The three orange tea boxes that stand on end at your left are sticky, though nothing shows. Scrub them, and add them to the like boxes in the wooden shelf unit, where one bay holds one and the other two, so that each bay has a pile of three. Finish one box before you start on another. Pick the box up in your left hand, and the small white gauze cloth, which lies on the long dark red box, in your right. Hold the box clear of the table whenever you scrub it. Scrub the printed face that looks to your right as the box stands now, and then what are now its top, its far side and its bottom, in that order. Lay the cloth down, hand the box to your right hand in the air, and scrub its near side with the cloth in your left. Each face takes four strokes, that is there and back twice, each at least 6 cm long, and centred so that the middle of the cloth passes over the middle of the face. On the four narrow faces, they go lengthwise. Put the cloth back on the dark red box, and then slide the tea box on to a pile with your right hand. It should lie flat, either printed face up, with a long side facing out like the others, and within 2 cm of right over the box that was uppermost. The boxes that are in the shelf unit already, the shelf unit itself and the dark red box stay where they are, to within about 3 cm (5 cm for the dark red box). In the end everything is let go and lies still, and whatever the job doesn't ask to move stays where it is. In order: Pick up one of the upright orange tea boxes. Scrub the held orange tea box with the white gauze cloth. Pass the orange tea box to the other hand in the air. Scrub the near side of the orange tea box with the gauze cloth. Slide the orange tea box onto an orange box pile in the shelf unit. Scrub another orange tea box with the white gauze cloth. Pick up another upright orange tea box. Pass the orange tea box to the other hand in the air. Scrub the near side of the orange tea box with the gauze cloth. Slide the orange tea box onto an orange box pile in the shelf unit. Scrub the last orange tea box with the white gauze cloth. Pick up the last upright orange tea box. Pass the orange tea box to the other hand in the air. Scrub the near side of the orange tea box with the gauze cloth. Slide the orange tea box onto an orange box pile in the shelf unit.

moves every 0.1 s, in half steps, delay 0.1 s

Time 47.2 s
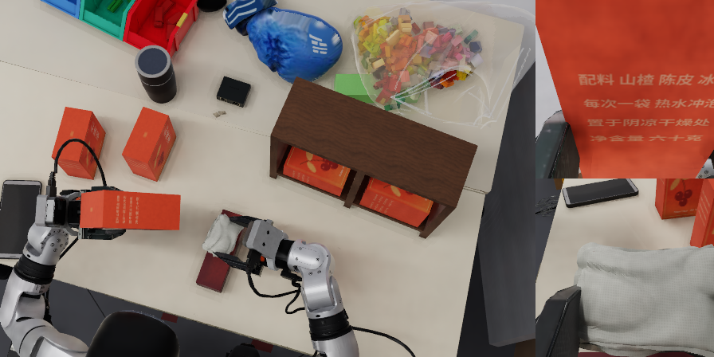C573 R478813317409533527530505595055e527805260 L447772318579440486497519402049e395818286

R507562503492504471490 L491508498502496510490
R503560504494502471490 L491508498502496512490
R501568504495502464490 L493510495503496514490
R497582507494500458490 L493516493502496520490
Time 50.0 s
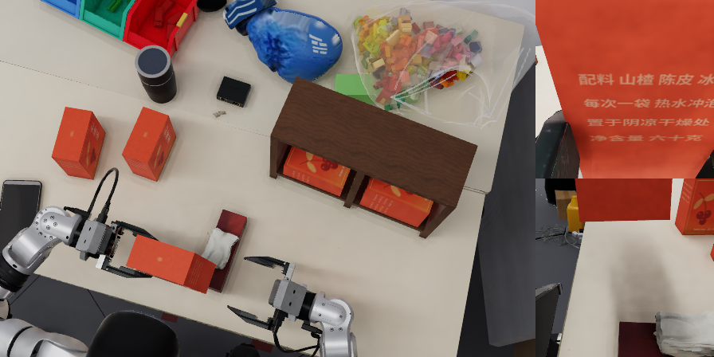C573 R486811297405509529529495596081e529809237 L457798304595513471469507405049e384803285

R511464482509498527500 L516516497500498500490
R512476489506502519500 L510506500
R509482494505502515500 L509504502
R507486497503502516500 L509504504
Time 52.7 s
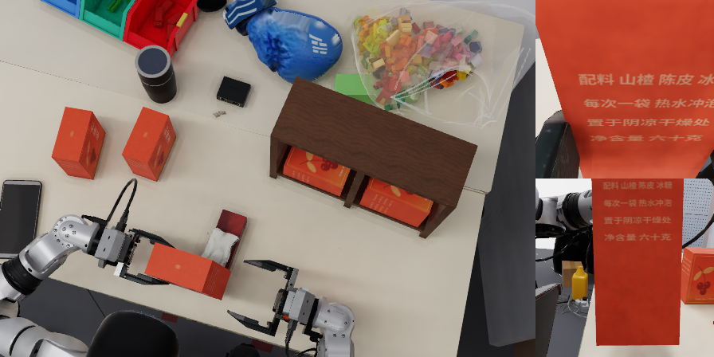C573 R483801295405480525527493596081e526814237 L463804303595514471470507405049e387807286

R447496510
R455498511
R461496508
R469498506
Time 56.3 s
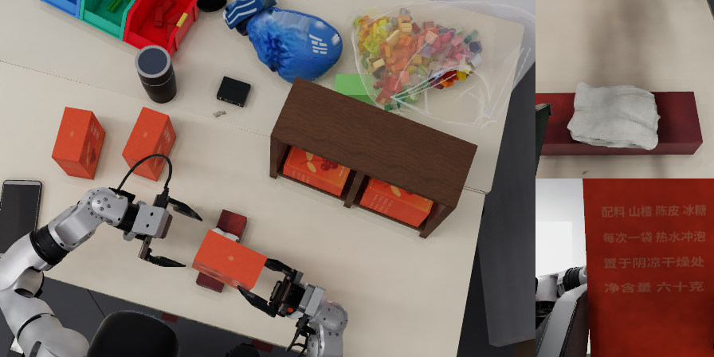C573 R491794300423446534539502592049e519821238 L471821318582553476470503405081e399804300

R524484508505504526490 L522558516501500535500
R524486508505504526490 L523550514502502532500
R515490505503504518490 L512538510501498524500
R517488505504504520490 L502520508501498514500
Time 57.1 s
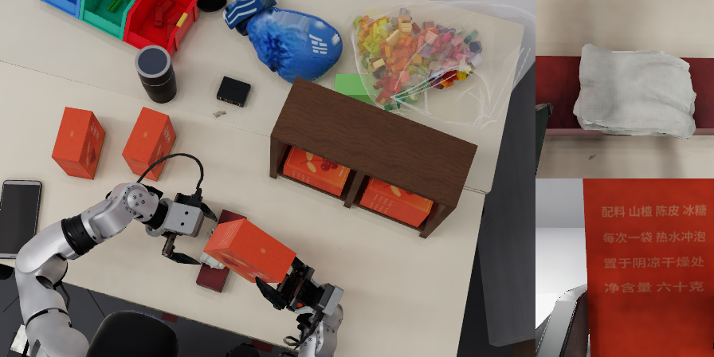C573 R498789302442425534542508590049e515825241 L475831319569568475469497405081e406803305

R509490504503502516490 L501496504
R509488506504500520490 L501496504
R511488506504500520490
R507492505505500513490
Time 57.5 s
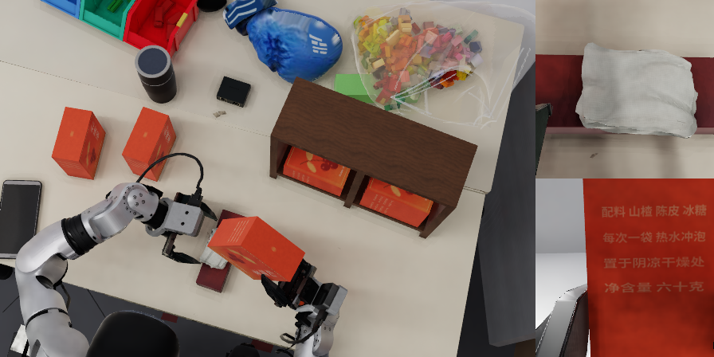C573 R500787303451419532543510590049e513827242 L475831320569568476470498405081e407803305

R500496502501500506490
hold
R494500501
R494500499
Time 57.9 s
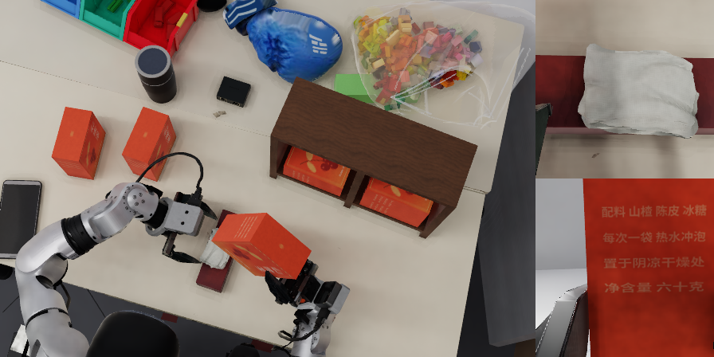C573 R501787304455417533544511589049e512827243 L475831320569568476470498405081e407803305

R494500499
R494500499
R494500499
R496500499
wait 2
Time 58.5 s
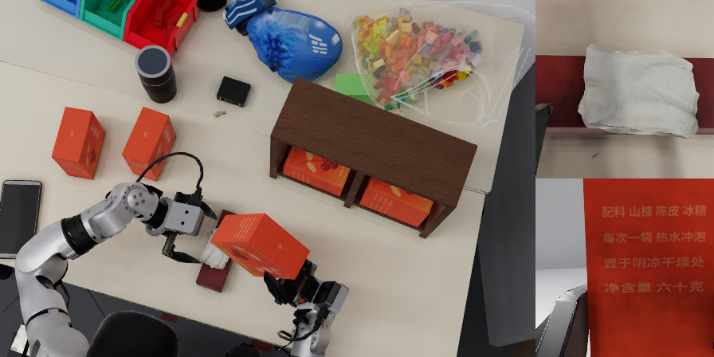C573 R501787303454417532543511590049e512827243 L475831320569568476470498405081e407803305

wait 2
L515518493500508500500
L528536488502514498500
L528544488502514498500
L519540492502508500500
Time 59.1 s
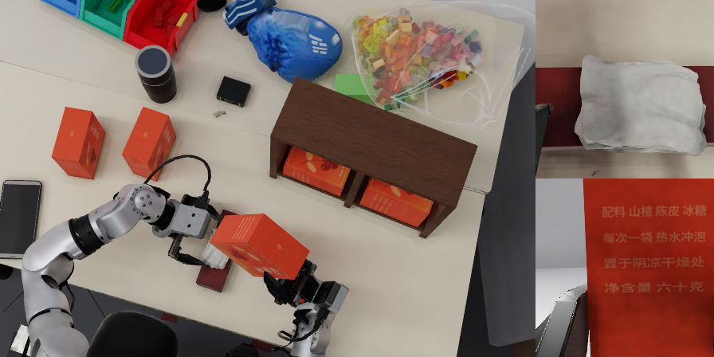C573 R501787303454417532543511590049e512827243 L479834319569567473465499406081e410805305

L511534494
L509528492
L505522495
L505518495
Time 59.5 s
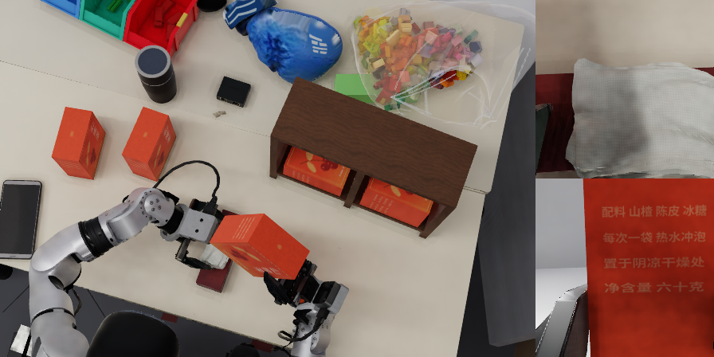C573 R501787303454417532543511590049e512827243 L480839318568568473464499407081e412807305

L503512495
L501508494
L499506494
L499504494
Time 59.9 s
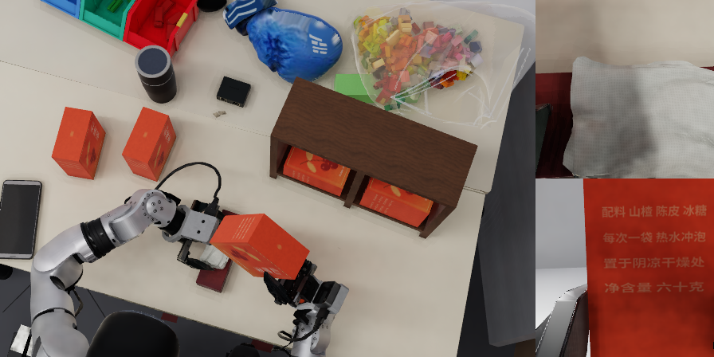C573 R501787303454417532543511590049e512827243 L481840318568568473465499406081e412808305

L501504494500502498460
L501504494500502498460
L499502496500502500460
L500502498500502500460
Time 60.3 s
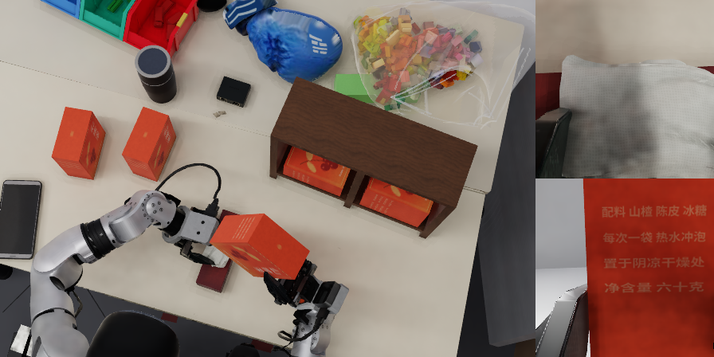C573 R501787303454417532543511590049e512827243 L481840317569568473464499407056e412808304

L500500498500500500460
L500500502500500500460
hold
hold
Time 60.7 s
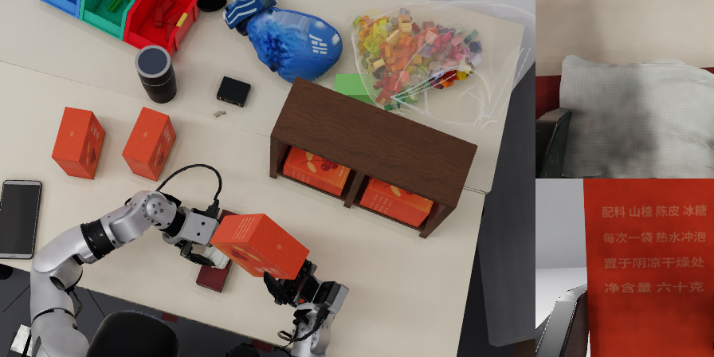C573 R501787303454417532543511590049e512827243 L481840317568568473464499407056e412808304

L487480505
L473460507
L465436509493494487490
L468422504485488476490
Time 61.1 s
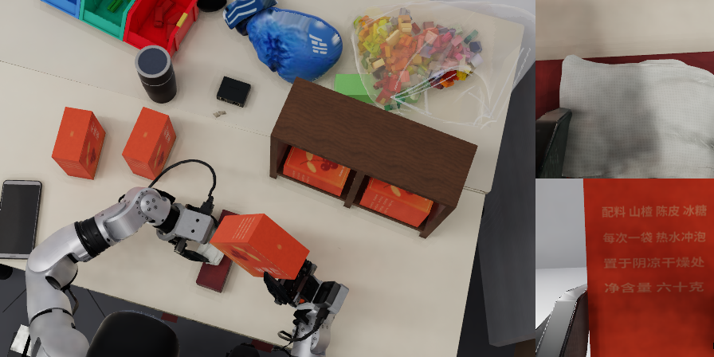C573 R501787303454417532543511590049e512827243 L477836319569568474464500407055e409806304

L478432502483490475490
R496500503 L482428501483492475490
R493500503 L482422501482492473490
R491500504 L478420502484492471490
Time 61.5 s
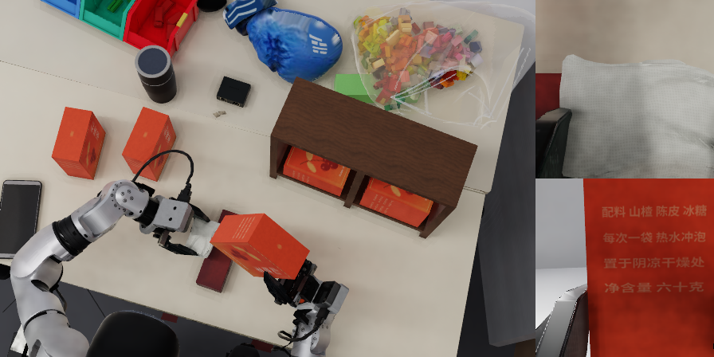C573 R501787304454417533543512590049e512827243 L473824320580554473470497405055e403804303

R488500502 L482414501482494471490
R488498502 L486412501482496471490
R488498502 L486412501482496471490
R488498502 L488410502482496469490
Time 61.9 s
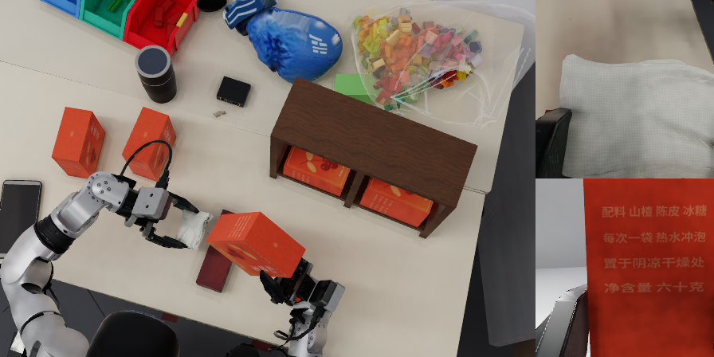C573 R499787304454417533543512590049e511828243 L471812320587539471471494404055e400803302

R488498502 L490408502482498469490
R488496502 L493416503482500471490
R489496504 L496414503482502469490
R489496504 L502414500479504467490
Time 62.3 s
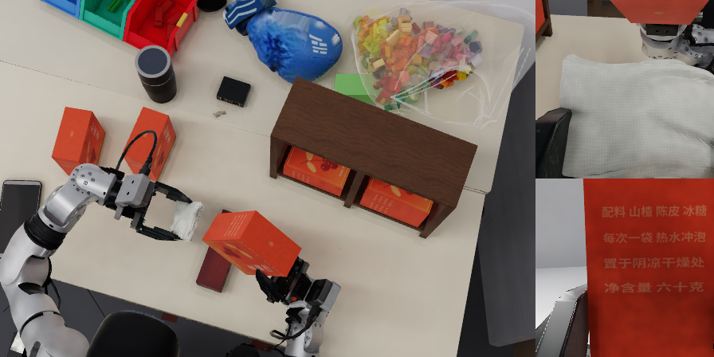C573 R497787305454418533543512590049e510828243 L470795321593519470471491405055e400801302

R488498502 L504428499480504473490
R488498502 L510438498481506475490
R488498502 L512448498481508477490
R490498502 L513452495481508477490
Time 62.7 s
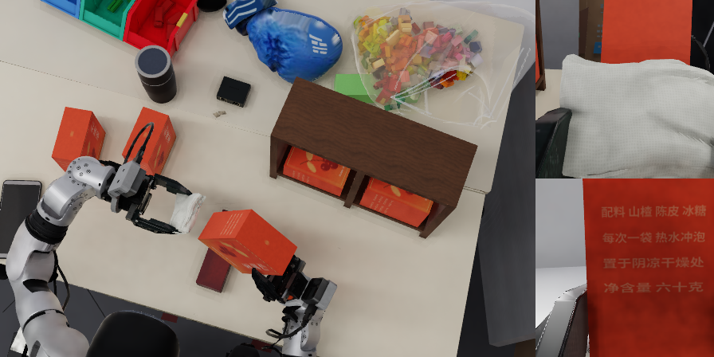C573 R496787305454418533543512590049e510828244 L472784320594501465466487407055e403801304

R492496502 L507466497486506482490
R492496502 L511474494487506486490
R492496502 L513478493489506488490
R492496502 L515480493489506488490
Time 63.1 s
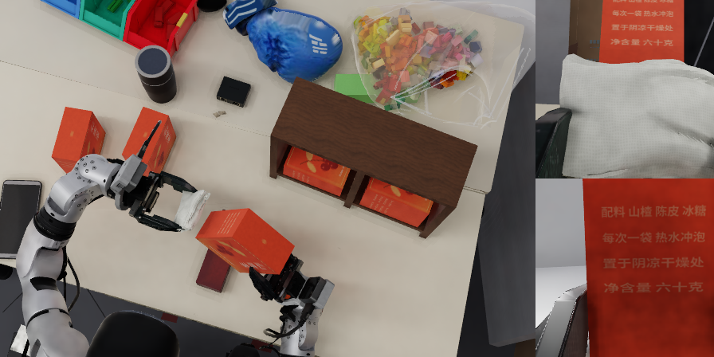C573 R495787305454418533543512589049e509829244 L473779320593491463462485409055e406802305

R492496502 L513484495490506490490
R494496501 L511484496490506490490
R494496501 L511484496492506489490
R494496499 L511484494492506489490
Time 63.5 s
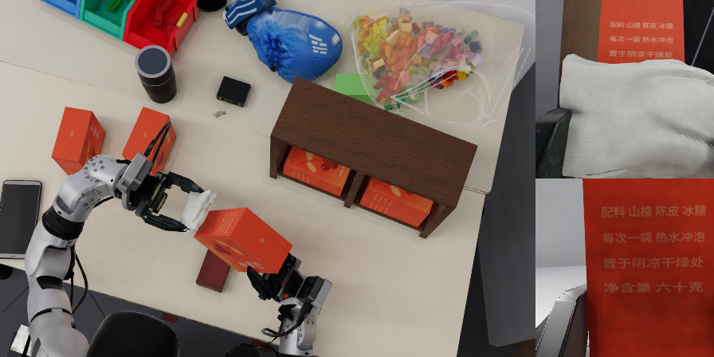C573 R494787306454418533543512589049e509829244 L476777319591483461459483411055e409803306

R494496499 L507486495494504491490
R496496499 L504488497497502494490
L500492498
L499494496
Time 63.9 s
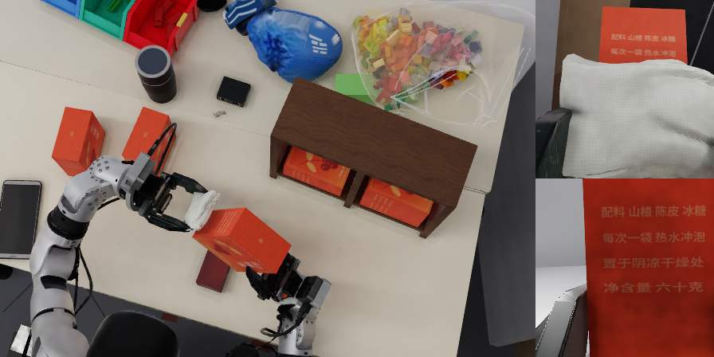C573 R494787306454418533543512590049e509829244 L477776319590480461457482411055e411804306

L499494496
L499494496
L500496498
hold
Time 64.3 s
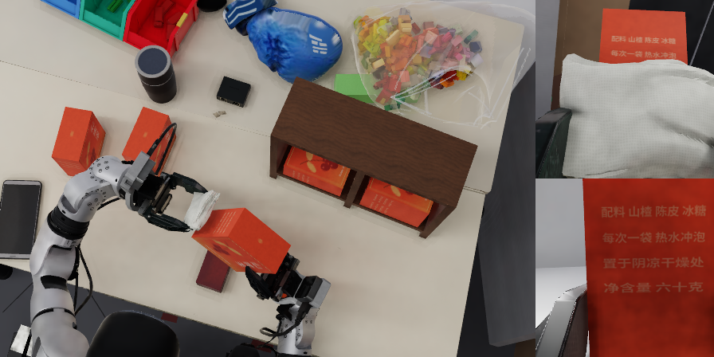C573 R494787306454417532543511590049e509829245 L477775319590479461457482412055e411804306

hold
hold
hold
L493530497
L487558496498502498490
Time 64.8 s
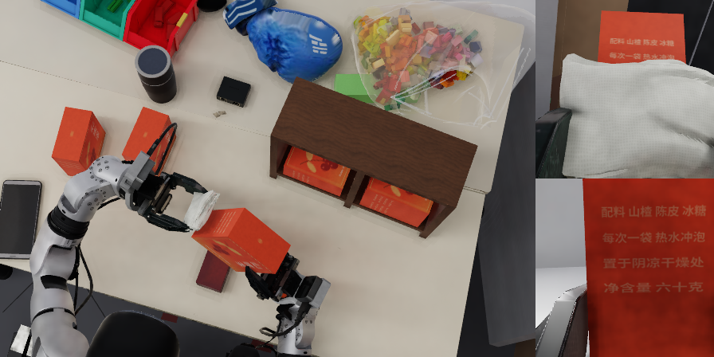C573 R494787306454417532543511590049e509829245 L477776319589478460456482412055e410805305

L489556496
L501540494
L510530490
L526500487
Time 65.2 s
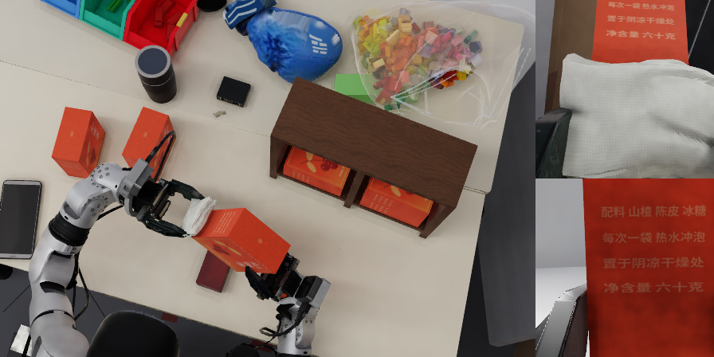C573 R494787306454417532543511590049e509829245 L476783318588476460455481413055e410808303

L538466484
L532466488
L533462483
L538454484
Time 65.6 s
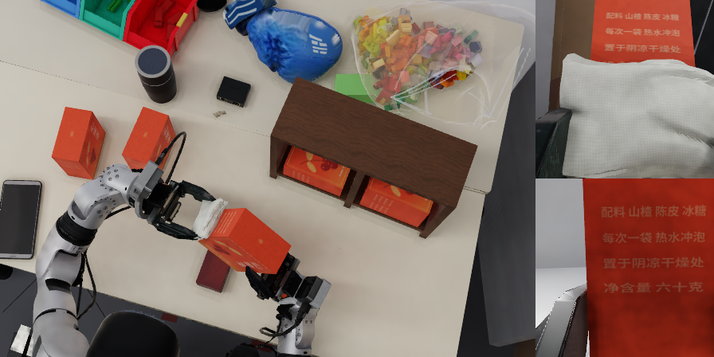C573 R494786306454417532543511590049e509829245 L481777316589476460456483412055e414806305

L541444482
L543446481497502505490
L546446483497500507490
L533466490497500507490
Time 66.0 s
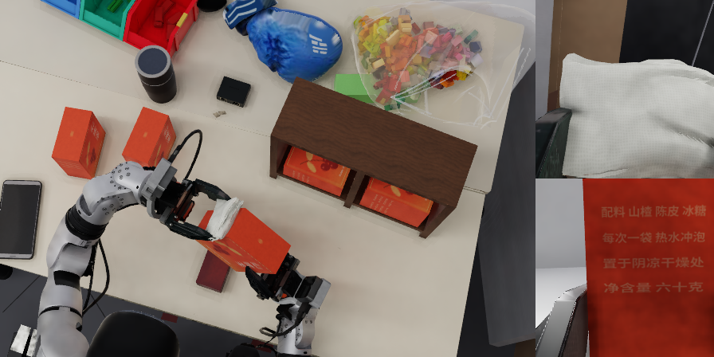C573 R494786306454417532543511590049e509829245 L488765313588476460456485412055e418802308

L502516500495500507490
L474558511495500505490
L473552509
L473558509
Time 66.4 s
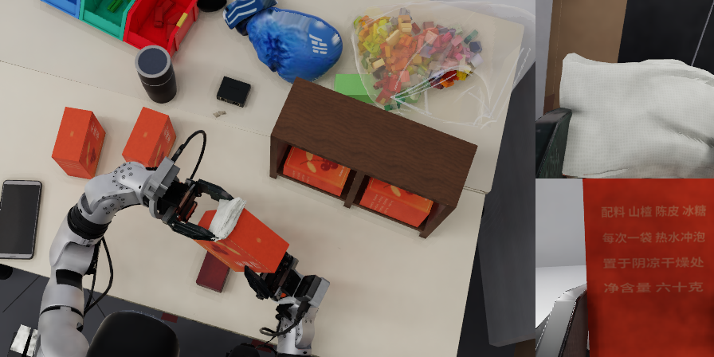C573 R493787306454418533542512590049e509829245 L486768314588475460455482413055e418803308

L469564510
L462572516
L462574514503498506490
L460576514503500506490
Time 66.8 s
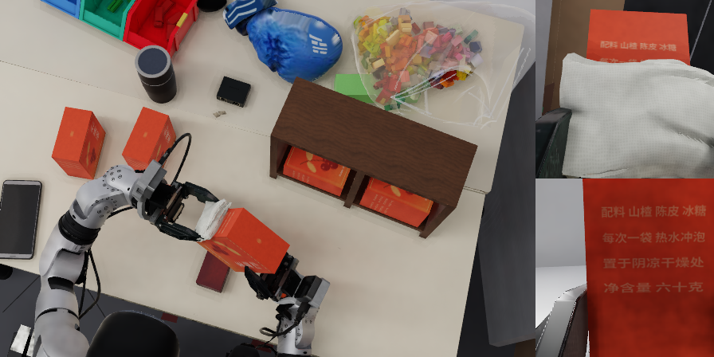C573 R493787306454418532543511590049e509829245 L480778315588475459455482413055e413808305

L474558511
L505510503501498506490
L531470492
L531468490
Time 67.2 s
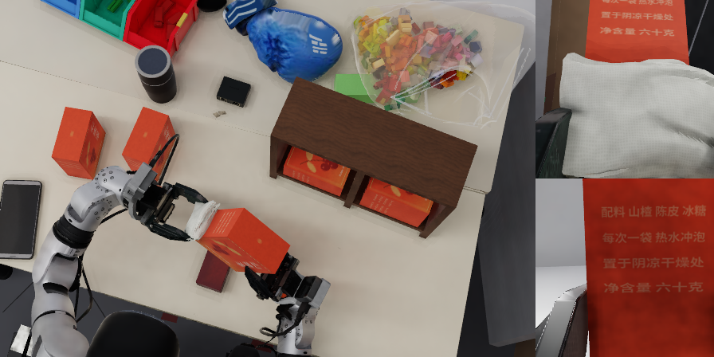C573 R494786306454417532544511589049e509829245 L478782317588476460456483412055e411810303

R496502501 L531462484
R496502501 L538454484
L543446481
L544446483
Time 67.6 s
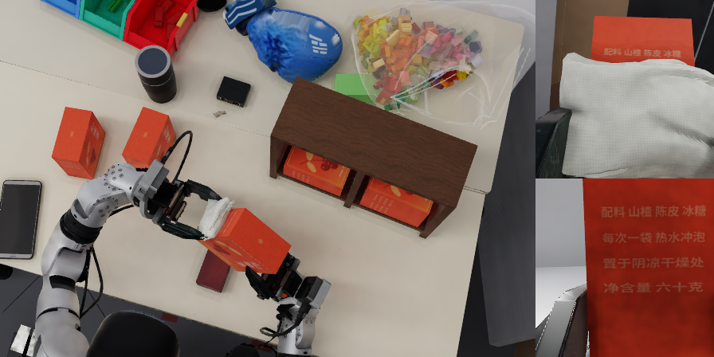C573 R494786306454417532544511589049e509829245 L485771314589477460456485412055e416804307

L546446485497500505490
L533466490497500505490
L502516502495500507490
L474556511495500507490
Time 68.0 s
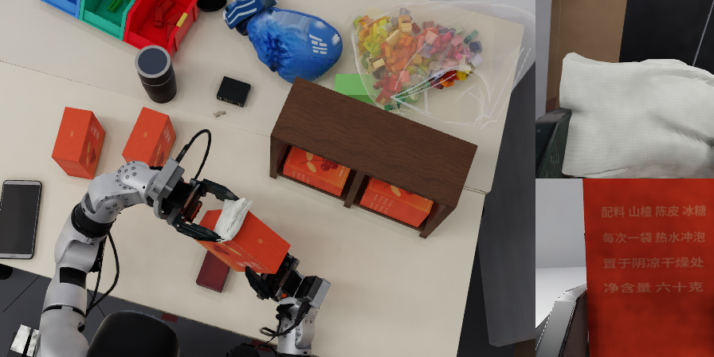C573 R493787306454418533542512590049e509829245 L490764313589476460456484412055e421801309

L474554511
R506498499 L473560509
R504498499 L469566510
L464574513
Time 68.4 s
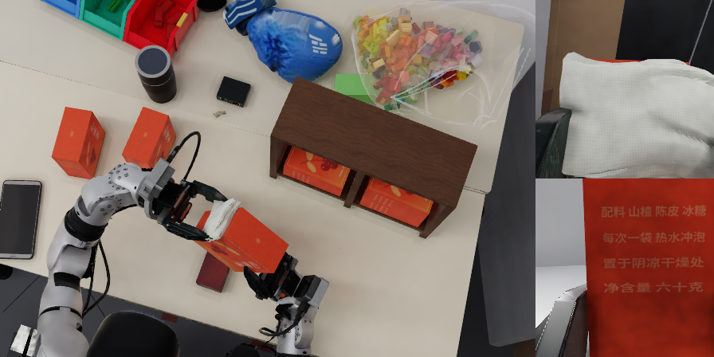C573 R493787306453418532542511590049e509829245 L483772315588475460455481413055e416805306

L464574513
L460576514
L474558511
L476526515
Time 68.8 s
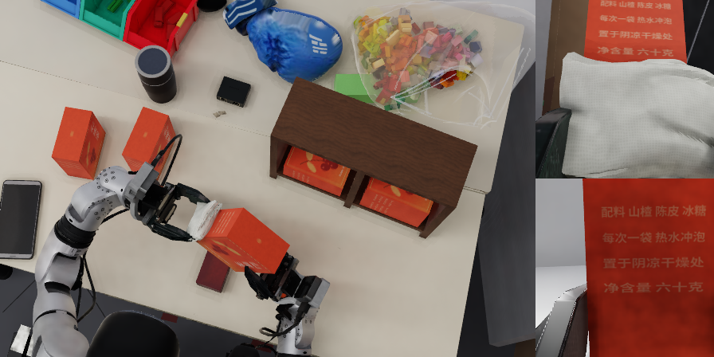C573 R493787306454418532543511590049e509829245 L476783317588475460455482413055e411809303

L473500520
R512502500502512489490 L465510521509492517490
R522506498502524479490 L465526519518486529490
R528512499502534469490 L476550511522484540490
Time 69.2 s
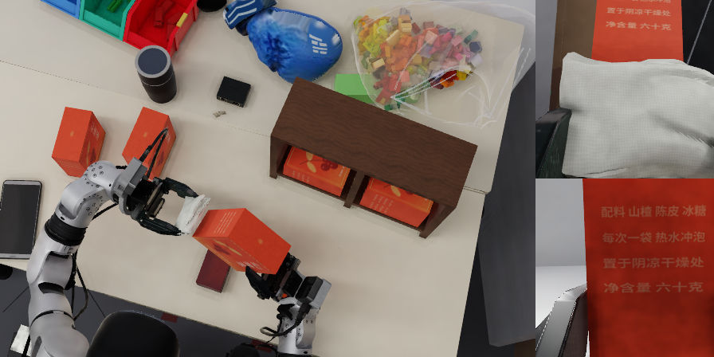C573 R495786305452419533548507587049e510828244 L471784320591484462459484410055e407808302

R531516502500538467490 L487566505521486543490
R530520506500538467490 L498582500519488545490
R529522511500538467490 L506592501521490547490
R525524511498536468490 L512596500521492545490
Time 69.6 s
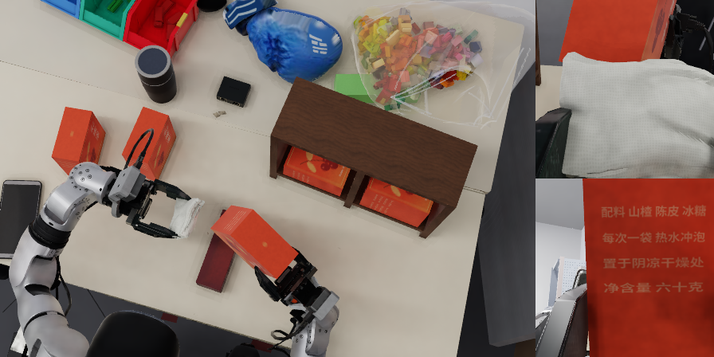C573 R499789306445428542565495576049e512827242 L470795320594510467468488406055e402806302

R525526513498534468490 L516600501519494543490
R518522511497526476490 L511576502515494534490
R518522511498526478490 L513576502514496532490
R517522513497526476490 L516578501517498533490
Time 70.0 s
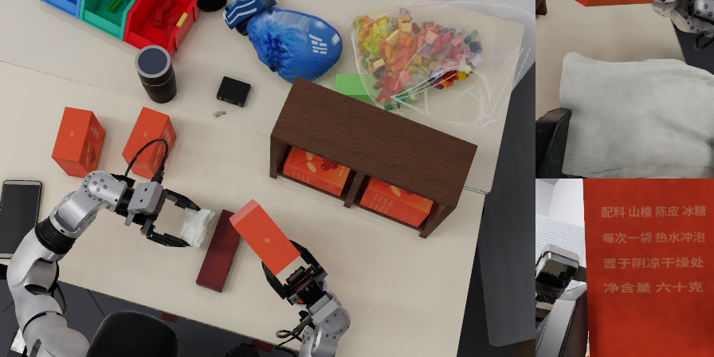C573 R502792308442437552575484564049e513826241 L473808319590532470472490405055e402806302

R517522513496524478490 L517574503516498531490
R517524513495524476490 L519576502516500531490
R515526513495526474490 L519582502517502533490
R515524513495524476490 L517574503514502532490
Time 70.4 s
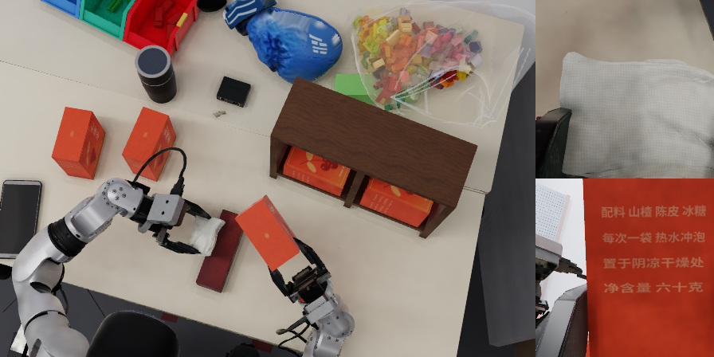C573 R504795310441444559580475555049e514826241 L476819318584547472471494404055e405806302

R515526513495526474490 L515578505517502533490
R515528515497528472490 L517582505517502535490
R513524514495524476490 L511568504514502528490
R513526516495524474490 L507558507507498517490
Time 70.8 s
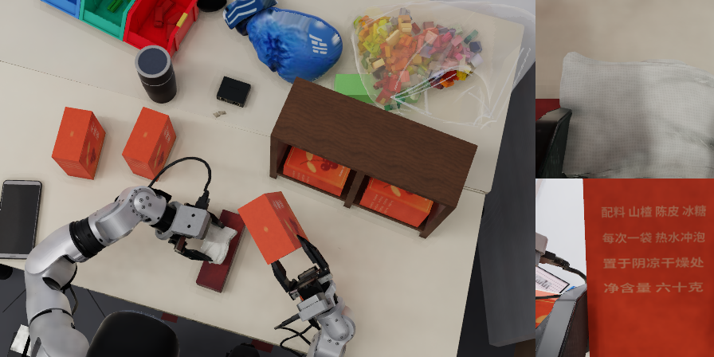C573 R506800313443456569582462543049e514826240 L481832317572564474467498406055e410807304

R513528516494528471490 L507550507503496507490
R514532518495532464490 L509542504
R514534520495534462490 L505532503
R512528518496532460490 L501520504505498503528
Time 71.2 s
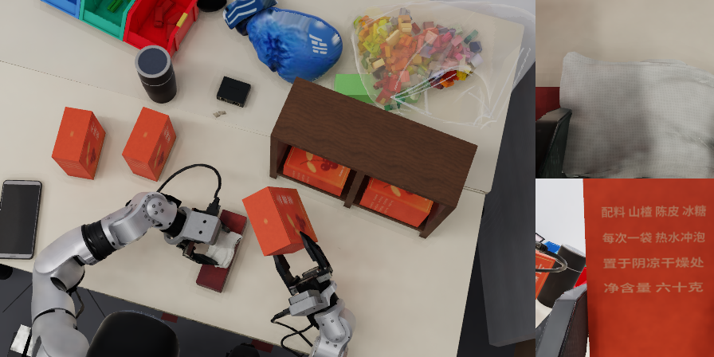C573 R507805317448468579579447531049e514826239 L482839317570567475469497405055e413809304

R510528518495532462490 L501512504504500501528
R509528517495532462490 L499508504502500502523
R509528517495532462490 L499506504502500502505
R509526517494530460490 L499504504
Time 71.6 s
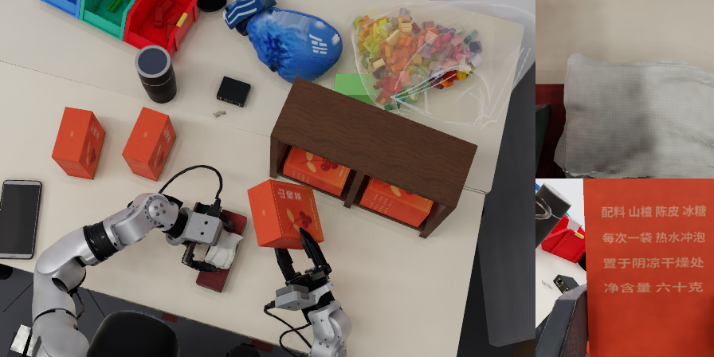C573 R509810320457481588570431519049e513826238 L483840317570567475469498405081e413809304

R507524517494530460490 L498504502
R507524515496530460490
R507522513496530460490
R504522511496528458490
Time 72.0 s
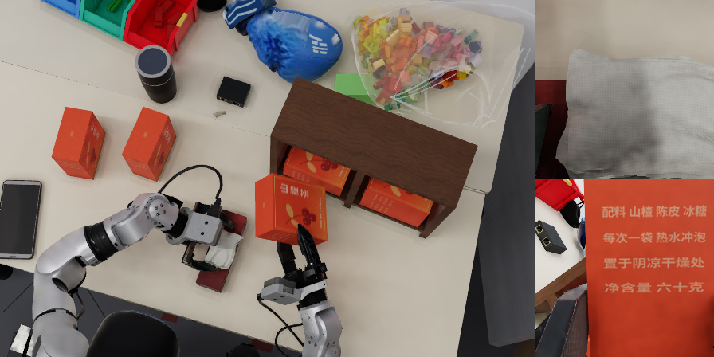C573 R510813323467491594556418512049e512827237 L482841318570568476469499405081e413809304

R504518511496528458490
R506518511496528458490
R504516509496528458490
R505514507496526458490
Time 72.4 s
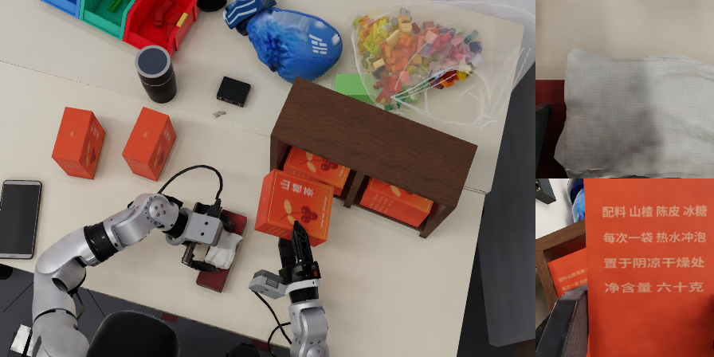C573 R510816325483501599533406506049e509828237 L482841318570568476468499405081e413810304

R503512507498526458490
R506510509498524458490
R506508509500524457490
R503502507501516471490
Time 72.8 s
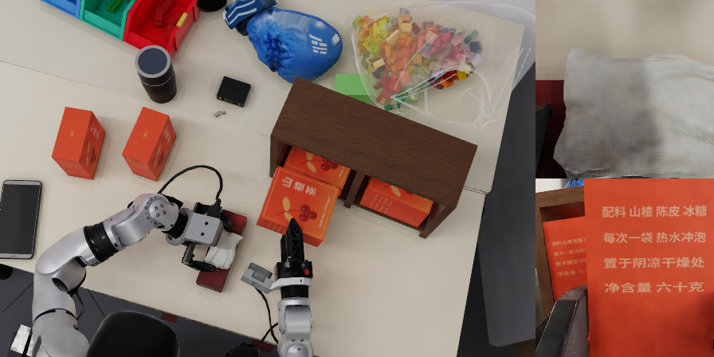C573 R511818327497505600509401506049e507829237 L482841318570568476468499405081e413810304

R500498502501508485490
hold
hold
hold
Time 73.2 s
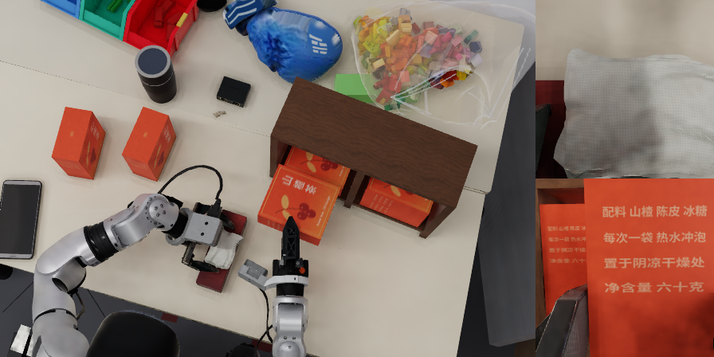C573 R511818327500505600503400505049e507830238 L482841318570568476468499405081e413810304

hold
R514502528 L487484507500496498500
R523504555502502500490 L474470511500494498500
R527508566 L470464512500494498500
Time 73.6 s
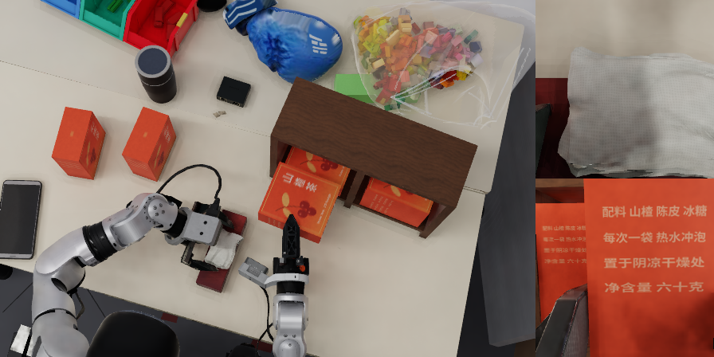C573 R513816331500503600501400503049e508829242 L480839319570568479470500404081e411809303

R530516568 L468464512499482494500
R532516571 L466466515500470492500
R525514554 L472472514500472492500
R522518539 L471472518500470490500
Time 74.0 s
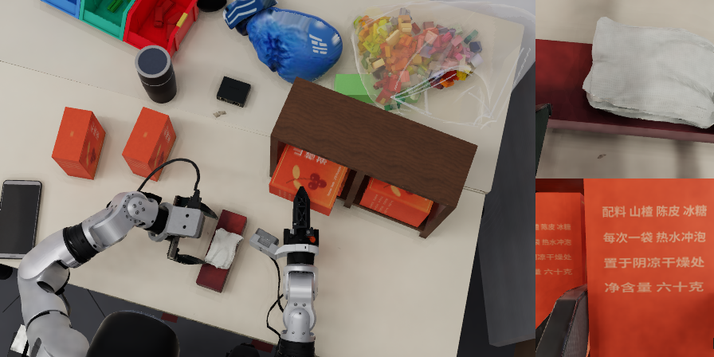C573 R517818343501504600501400504049e510827252 L475834322574566488483501401081e404808301

R519516533 L462472524502464489500
R514510530 L449474530502456489500
R510508522 L449470530504456487500
R507506513 L447474533506454487500
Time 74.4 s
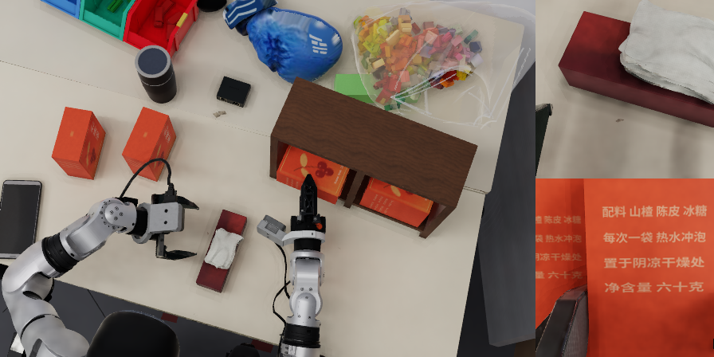C573 R520820348502504600502400504049e511825257 L467831326579561507507502400081e398810296

R505506507 L445476533506454487500
R503504504498500500522 L444480535506454489500
R502504502498500500522 L442484536506456489500
R498502488498500500519 L442488536506456491500
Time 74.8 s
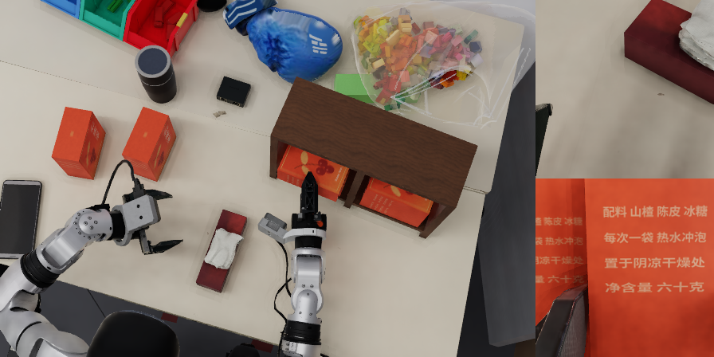C573 R520821348501504600501400504066e511825257 L457828332578555530534504406081e393813288

R493500475 L444492535506454489500
R490498461 L449494532506454489500
R492494457 L449498530506454489500
R498492468 L453502530506456491500
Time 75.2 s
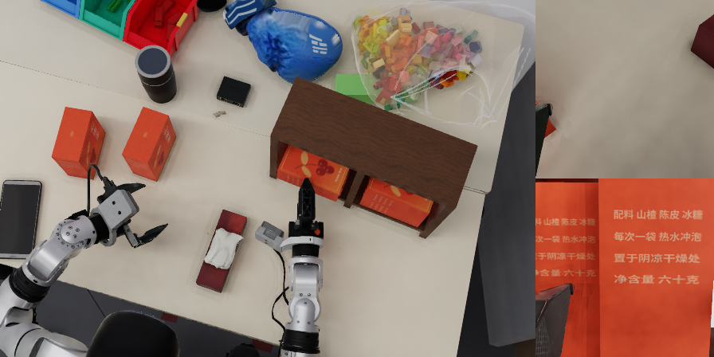C573 R518822343501505600501400505069e511826253 L448827338569549553559504420081e391817281

R502492481 L456506527506456491500
R505496493500502502460 L460508526506456491500
R506502497498502502460 L462510524507456493500
R506502497498502502468 L468510523507456493500
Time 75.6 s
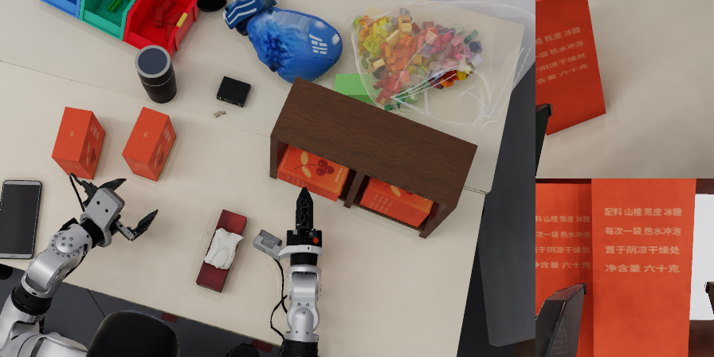C573 R518820341501504600501400504037e511827250 L441828343556542572579501438081e395823276

R506502497498502502487 L473512520507456495500
R508502509 L483512516507456493500
R512502518 L489512514507456495500
R516504529 L499508506506474497500
